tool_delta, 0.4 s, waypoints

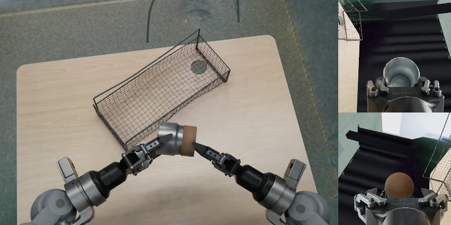R 50 881 276, -85 -11 51, 3 97 26, 102. L 0 881 285, 84 -6 54, -1 -100 -9, 73. Camera 1117, 0 93 37, 100 0 0

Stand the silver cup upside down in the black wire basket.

R500500511499500500461 L500500500500500500488
